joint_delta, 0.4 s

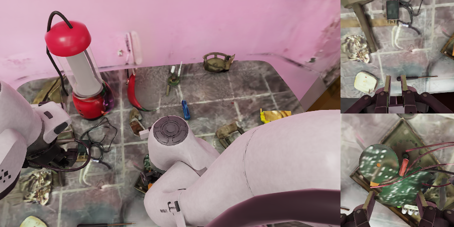R joints 29 6 10 -151 -1 160 24, 347 -53 60, 3 5 -100, 28 -96 -4, 74. L joints -14 -23 -4 -156 -2 133 -12, 360 215 196, 1 0 -100, -3 -100 0, 22. Camera 110 -43 850, 50 -5 -86, -11 -99 0

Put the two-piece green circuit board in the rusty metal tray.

R512550484512465527539460 L500500500500500500500499
